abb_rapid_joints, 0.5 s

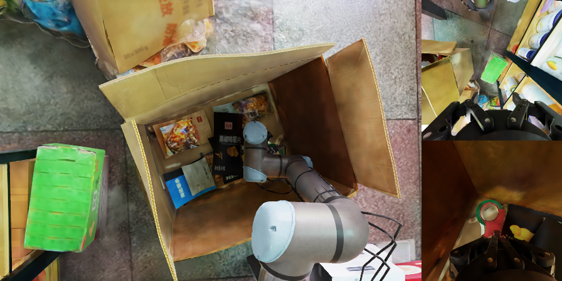R joints 66 -25 101 -156 -106 -39, 511 -413 116, -27 -19 -95, -31 95 -10, 0. L joints 73 -125 112 -102 -81 -15, 373 313 822, 45 2 -89, 0 100 2, 87. Camera 662 -153 1352, -5 -6 -100, -35 -93 8
T_ROB_R: MoveAbsJ [65.9,-25.5,101.2,-155.9,-106.3,-39.5], vmax, fine, tool0;
T_ROB_R: g_MoveTo 0.3;
T_ROB_L: MoveAbsJ [72.6,-125.4,112.5,-102.1,-81.2,-15.4], vmax, fine, tool0;
T_ROB_L: g_MoveTo 87.2;

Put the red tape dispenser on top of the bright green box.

T_ROB_R: MoveAbsJ [66.7,-18.8,91.6,-145.4,-122.4,-59.6], vmax, fine, tool0;
T_ROB_R: g_MoveTo 0.0;
